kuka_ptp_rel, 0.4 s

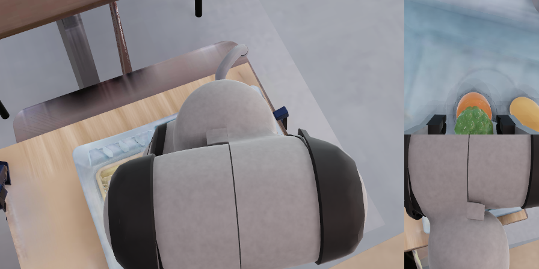R joints -7 14 -11 -153 13 167 0, 384 -147 71, 0 0 -100, 26 -97 0, 45. Camera 18 50 1107, 40 -16 -90, -38 -93 0

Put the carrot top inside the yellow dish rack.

PTP_REL {A1 -0.09, A2 -0.05, A3 -0.01, A4 0.01, A5 -0.03, A6 -0.04, A7 -0.06}
GRIP(46.0)
